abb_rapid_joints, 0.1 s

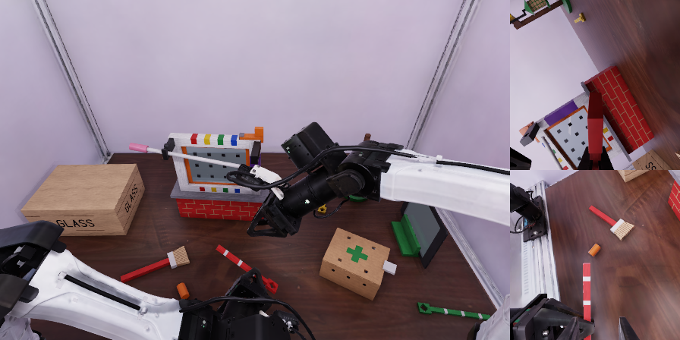R joints 52 94 81 -37 -26 -6, 210 -10 219, 1 73 -68, 93 -26 -27, 33. L joints -90 111 63 -3 -68 70, 161 -6 124, 93 -22 -28, -13 51 -85, 6. Camera -158 -20 663, 77 2 -64, 2 -100 -1
T_ROB_R: MoveAbsJ [52.1,94.1,81.1,-36.6,-26.4,-5.9], vmax, fine, tool0;
T_ROB_R: g_MoveTo 33.4;
T_ROB_L: MoveAbsJ [-89.7,110.5,62.6,-2.5,-68.5,69.5], vmax, fine, tool0;
T_ROB_L: g_MoveTo 6.4;

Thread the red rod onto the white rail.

T_ROB_R: MoveAbsJ [46.7,88.3,72.1,-20.9,-30.5,-9.8], vmax, fine, tool0;
T_ROB_R: g_MoveTo 34.4;
T_ROB_L: MoveAbsJ [-87.2,107.3,58.4,12.1,-66.8,66.5], vmax, fine, tool0;
T_ROB_L: g_MoveTo 0.0;
